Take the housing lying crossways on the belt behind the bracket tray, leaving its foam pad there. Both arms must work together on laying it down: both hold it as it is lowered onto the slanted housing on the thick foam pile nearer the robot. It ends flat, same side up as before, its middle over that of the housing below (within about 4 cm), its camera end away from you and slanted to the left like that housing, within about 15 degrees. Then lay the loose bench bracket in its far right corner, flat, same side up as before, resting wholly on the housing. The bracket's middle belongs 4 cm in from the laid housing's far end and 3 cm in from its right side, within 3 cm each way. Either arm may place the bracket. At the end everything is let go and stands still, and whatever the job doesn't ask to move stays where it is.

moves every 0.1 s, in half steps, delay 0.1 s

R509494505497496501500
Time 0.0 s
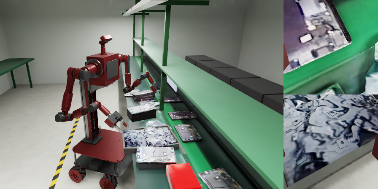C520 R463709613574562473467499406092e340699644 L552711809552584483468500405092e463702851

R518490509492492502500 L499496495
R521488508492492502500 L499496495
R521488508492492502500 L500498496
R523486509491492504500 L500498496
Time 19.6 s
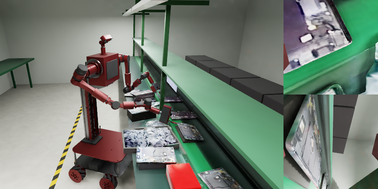C520 R579709658591519463521402501092e439679662 L552711809552583483468500405092e463702851

R502500497
R502500497
R505500496
R505500496
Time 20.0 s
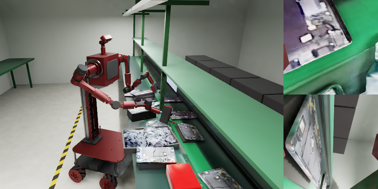C520 R580709658591520463522402501092e439679662 L552711809552583483468500405092e463702851

R503500495
R503500495
R505500496
hold
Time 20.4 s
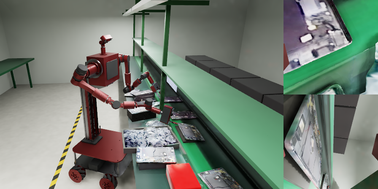C520 R581709657591520463522402501092e440678662 L552711809552583483468500405092e463702851

hold
hold
hold
R502502497
R505502491
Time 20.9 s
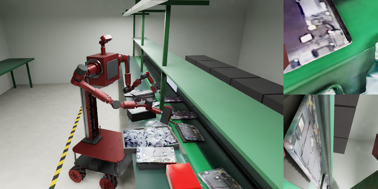C520 R581710656591520463522402501092e441677662 L552711809552583483468500405092e463702851

R507502492
R507502492
R506502494501500498500
R504500493
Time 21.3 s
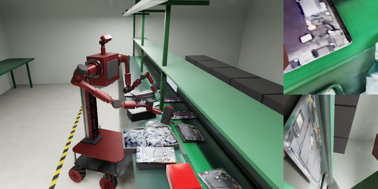C520 R582710654591519462521402501092e442676661 L552711809552583483468500405092e463702851

R503500495
R503502495
R505502496
R505500496501500498500
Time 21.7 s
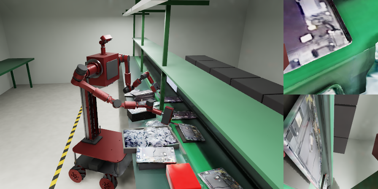C520 R583711653591519462521402501092e443676661 L552711809552583483468500405092e463702851

R503500495
R503500495
R503500495
R504500498
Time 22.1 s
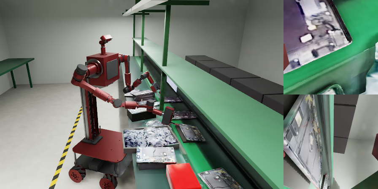C520 R584711652591519463520402500092e443675661 L552711809552583483468500405092e463702851

R504502498501498498500
R503502495
R503502495
R503500495e503496511
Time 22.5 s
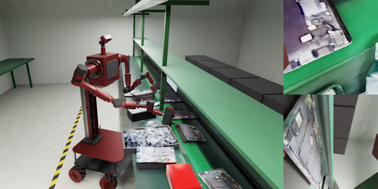C520 R584711652591518464520402500092e444675661 L552711809552583483468500405092e463702851

hold
hold
hold
hold
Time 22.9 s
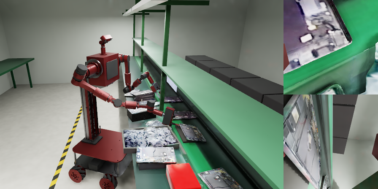C520 R585710651591518463519402500092e444674661 L552711809552583483468500405092e463702851

hold
hold
R504502498
R509502493
R509500493497498501500
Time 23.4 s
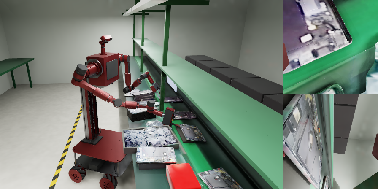C520 R585712650591519463520402500092e444674661 L552711809552583483468500405092e463702851

R508498495
R506500494
R506498494499498502500
R505500496
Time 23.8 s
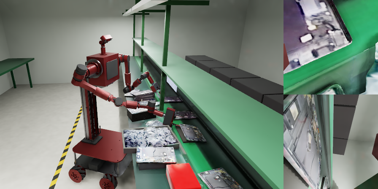C520 R587711650592519465521402502092e446672661 L552711809552583483468500405092e463702851

R505500496
R505500496
R505500496
R505500496499498502500
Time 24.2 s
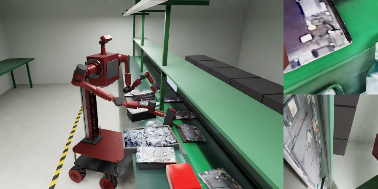C520 R587712648592519465521402501092e447671661 L552711809552583483468500405092e463702851

R505500496
R505500496
R505500496
R504500498
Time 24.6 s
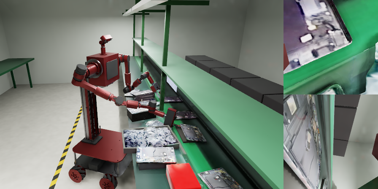C520 R588712647592520465521402502092e448670661 L552711809552583483468500405092e463702851

R504498498499498502500
R505498496
R504500498e505492508
hold
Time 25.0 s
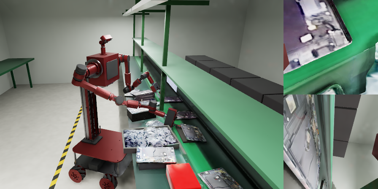C520 R589712647592520466522402502092e448669661 L552711809552583483468500405092e463702851

hold
hold
hold
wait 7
R501504498500500504489
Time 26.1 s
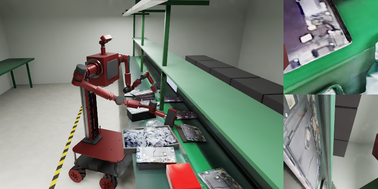C520 R589712647592520466522403502092e449668662 L552711809552583483468500405092e463702851

R501508498500500507489
R500508500501500505500
R500508500501500505487
R500508500501500505487
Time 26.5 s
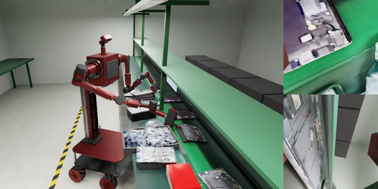C520 R589713647591524466527404503074e449668662 L552711809552583483468500405092e463702851

R500508500501500505495
R500506500
R500504500502500504487
R500506500501500505488
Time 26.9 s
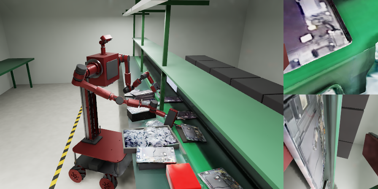C520 R589715647590528467530405502063e450667662 L552711809552583483468500405092e463702851

R500506500
R500506500501500505500
R501504498
R500504500501500503487
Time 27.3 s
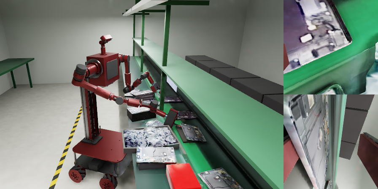C520 R589716647589531467533406501060e450666662 L552711809552583483468500405092e463702851

R498506499501500503487
R498506499502500504495
R500506500501500505500
R500504500
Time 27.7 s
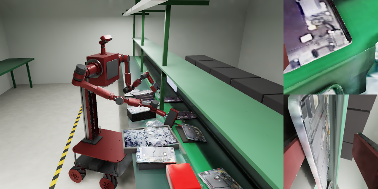C520 R589717647588534467536407501048e450666662 L552711809552583483468500405092e463702851

R497504501500500500460
R500500500500500500460
R500500500500500500475
R500500500500500500490
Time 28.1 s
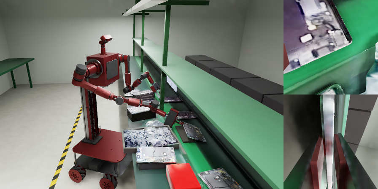C520 R589717647588534467536407501008e450666662 L552711809552583483468500405092e463702851

R500500500500500500493
R500500500500500500493
R500500500500500500493
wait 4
R500490500
R497478501
R495474501
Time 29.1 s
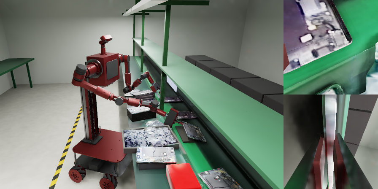C520 R589715648588534468536407501008e449667663 L552711809552583483468500405092e463702851

R495474501504502500493
R495474501506502501493
R497482501
R495484501503500499493
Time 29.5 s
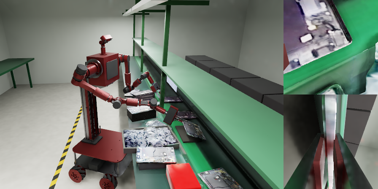C520 R588710648588536468537407498008e446671663 L552711809552583483468500405092e463702851

R492476502503500499493
R492474502507502500493
R491474504507502500493
R495484501
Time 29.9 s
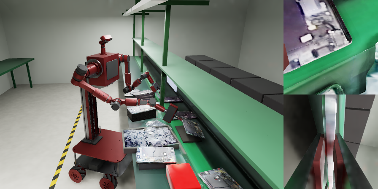C520 R586705649588536468537407495008e444673664 L552711809552583483468500405092e463702851

R497496501
hold
hold
hold
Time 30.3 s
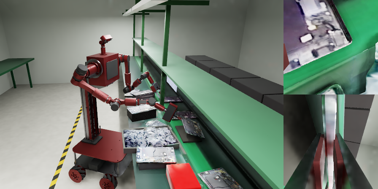C520 R586705649588537468537407494008e443674664 L552711809552583483468500405092e463702851

R497488501503500499493
R492478502507502500493
R489474503509504501493
R492480502506502501493
R492480502506502501493
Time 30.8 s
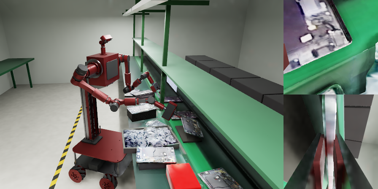C520 R584700648587538468537408490008e442675665 L552711809552583483468500405092e463702851

R489478503509504501493
R489474503509504501493
R491474504509504501493
R489474503509504501493
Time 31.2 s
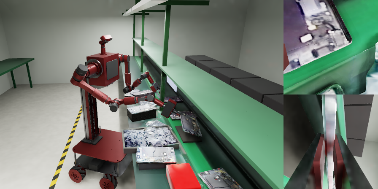C520 R582695649585541468537409482008e441675666 L552711809552583483468500405092e463702851

R489474503509502501493
R489474503510502499493
R493482503507502500493
R493484503506504501493
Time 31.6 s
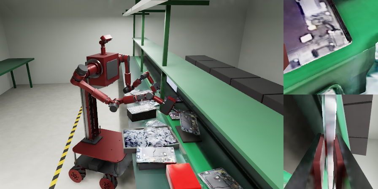C520 R580690649585543470537410476008e441675667 L552711809552583483468500405092e463702851

R489478503508504502493
R488472504509504501493
R488474504509504501493
R488474504509504501493
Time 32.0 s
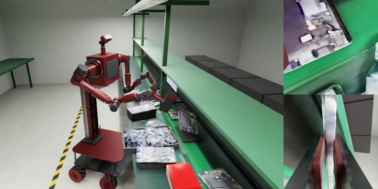C520 R578685650583546469537412470008e441675669 L552711809552583483468500405092e463702851

R488474504511504502493
R488474504511506502493
R493484503504504500493
R493484503504504500493
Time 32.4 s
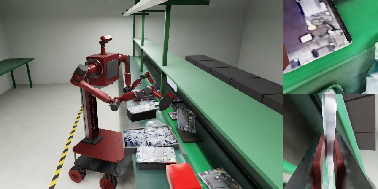C520 R576681651582549470537415463008e442673671 L552711809552583483468500405092e463702851

R487480502509506501493
R485476505511506502493
R485476505511506502493
R485474505511506502493
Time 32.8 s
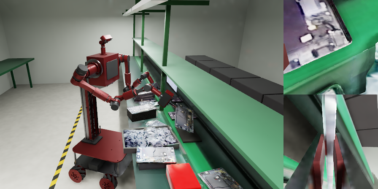C520 R573676652580552470537418456008e443672673 L552711809552583483468500405092e463702851

R485474505511506502493
R493484503506504501493
R492486502506506501493 L498498499499502497500e491504492
R486480503508508502493 L496496495498502496500e485504493
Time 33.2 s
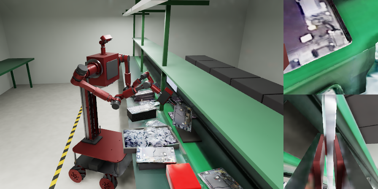C520 R570673652578555470536422449008e444670675 L552711809553583482467501406092e462702851

R484476507510508503493 L495496492498502496500
R484476507510508503493 L497494493497504493500
R482476506511508502493 L497494493497504493500
R488482504508506502493e504486521 L498498496
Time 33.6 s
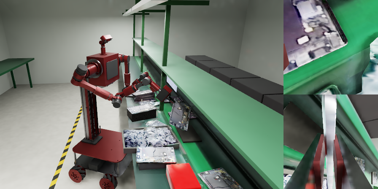C520 R567668653575559469534426441008e446666678 L551710807555581480466499406092e459703851

R488484504508506502493e506482520 L494494494497504493491
R484480507510508503493 L493490489496508488491
R482478506511510504493 L491492488496508488500
R482476506511510504493 L491492488495508490500
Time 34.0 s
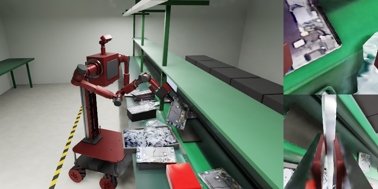C520 R564664654571563469533432435008e447663682 L550708805559577475462499407084e455704853

R484478507510510503493 L491490488495508490500
R483478509511510502493 L489490487496508488492
R481480508511512502493 L489490484494508487492
R480480506511512502493 L489488484494508487500
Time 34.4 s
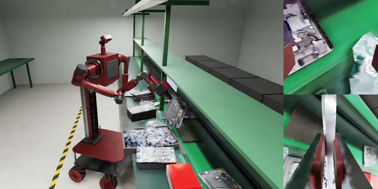C520 R560660655567567468528438427008e449659684 L548706802564570468457499410077e448704856

R480480506511512502493 L487488483495510485500
R485482505508510502493 L489492487496508488500
R488486504506508501493 L488494486495506492492
R487488506507508500493 L486490480495506492492
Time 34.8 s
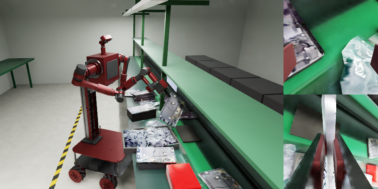C520 R556657656563570468523443421008e450656686 L546704798567563462451499413071e441704858

R485490505507510500493 L485490479496508491500
R485488505507510500493 L485490479496508491500
R485488505507510500493 L485490479496508491500
R485488505507510500493 L486490477496508491500
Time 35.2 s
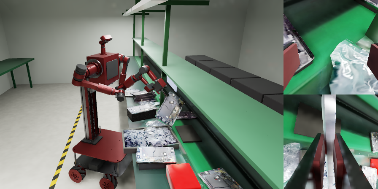C520 R553654657561572467517447417008e450654688 L542702793569558456446499416069e436704859

R493492503504506500493 L491494488496504495500
R493494503503504499493 L491494488497504498495
R491494504505508499493 L488492481498506496495
R489496503505508499493 L486494477498506496500
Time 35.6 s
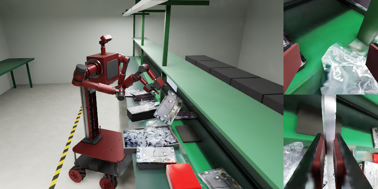C520 R551653658560573467513450414008e451653690 L540701790568555451443499418065e433704859

R491494504503508499493 L485494479499504497500
R491494504505508499493 L485492479499504497500
R491494504505508499493 L486492477498506496500e495500501
R489494503505508499493 L486494477498506496500e494500506
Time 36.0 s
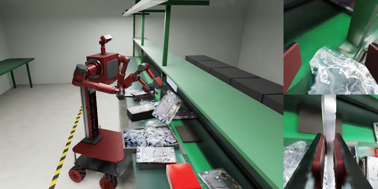C520 R549652659558574466507453412008e450652691 L537700784567553448440498420065e431705857

R489494503503508499493 L485494479498506496500
R491494504503508499493e495494516 L485492479498506496495
R491496504504508498493e494494517 L486492477499506497495
R490496505504508498493 L486494477499504497500
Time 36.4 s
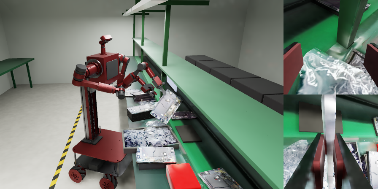C520 R547651659557574464501456410008e450651694 L533699779566551444436498423061e430705857

R491496504504508498493 L486492477498504496500
R491496504504508498493 L486492477497506498500
R491496504504508498493 L486494477497506498500e499500502
R491498504504508498493 L485494479498504496500
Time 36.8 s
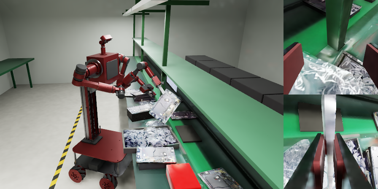C520 R545650660556574463495458409008e449650696 L530697774564549441433497426061e429705856

R491498504504510498493 L485494479499504497500
R493498503503506499493 L491496488
R493500503503504499493 L494494487499504497495e504500505
R492498502501506498493 L490492482498506496495e503500507
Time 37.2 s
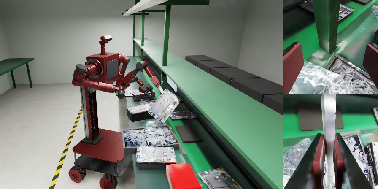C520 R544650660555574462491460409008e448650697 L528697771563548438431498428058e428705855

R492498502502508497493 L485494479498506496500
R491498504504510498493 L485494479
R491500504504510498493 L486492477499504497500
R492500502502508497493 L486492477498506496500e505500503
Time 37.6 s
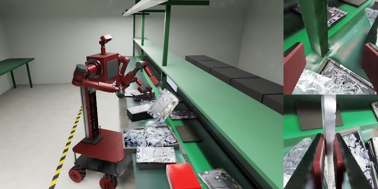C520 R542649661553574460484462409008e448650698 L524695766561545435428498430056e427705855

R492500502502508497493 L487492478498506496500e505500508
R491498504504508498493 L487494478499506497500
R491498504504508498493 L486492477499504497500
R491500504502508497493 L486492477498504496500
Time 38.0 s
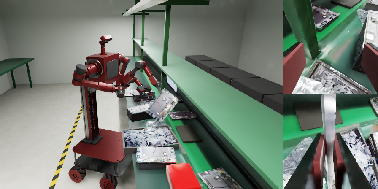C520 R540649662553574458477465409008e447650700 L521694761559544432425498433056e428705854

R491500504502510497493 L487492478497504498500e501500498
R491500504504510498493 L487492478498504499500e507502500
R492500502503508499493 L488492477499506497500
R493500503501508498493 L488492477498506496500
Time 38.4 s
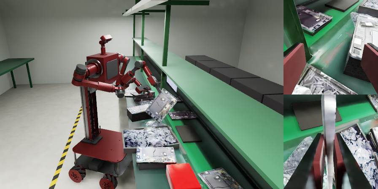C520 R538649662551574456471467410008e446650702 L518693756557542429423497436056e428705853

R492500505502508497493 L487492478498504496500
R491500504502508497493 L487492478498504496500
R491498504502508497493 L488490477499504497493
R491498504502508497493 L491490476499504497493
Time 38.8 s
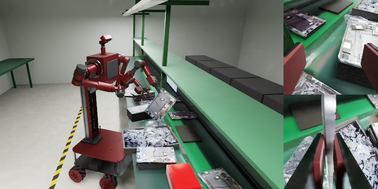C520 R536649663550573454465469412008e445650703 L515692750555540427421498439052e428706851

R492500502504510498493 L494488475
R492500502504510498493 L494488475498502499500
R492500502502508497493 L494488475497502498500e507502485
R491500504502508497493 L492488474498504496500
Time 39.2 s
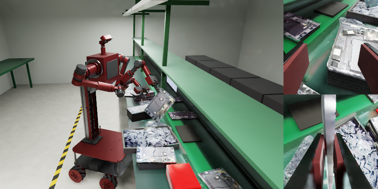C520 R534649663549573452458471414008e444650704 L513690745554539425420497441050e428706847

R491500504502508497493 L491490476
R491500504502508497493 L493490477498502499500
R492498502504510498493 L496488476
R491500504503510499493 L497486475499502497500
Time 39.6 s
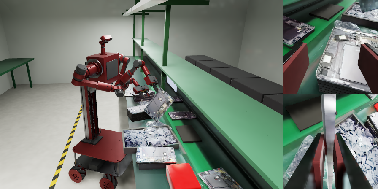C520 R532649664547573451452474416008e443650705 L511688740552538424418497442050e429706843

R491498504501508498493 L497486475
R491498504502508497493 L498486476e493498461
R492500502502508497493 L498486476498502499500e490498459
R492500502502508497493 L497486475
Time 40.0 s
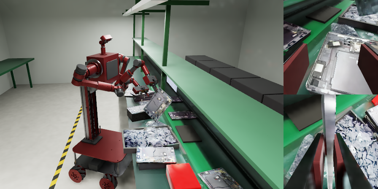C520 R531649665545573449447476419008e443650706 L510686734552537423417498444050e429706836

R491500504504508498493 L497488475
R491500504504508498493e503504495 L498488476
R492500502502510497493e502506492 L498488476498502499500
R492500502502510497493 L497486475
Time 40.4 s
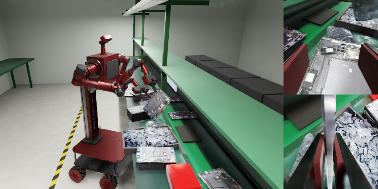C520 R529649666543573448442479422008e442650707 L510684729551536422417497445050e428706830

R492500502502508497493 L497486475e485494458
R491498504502508497493 L498486476e480492455
R491500504502510497493 L498486476498502499500
R491500504504510498493 L498488476
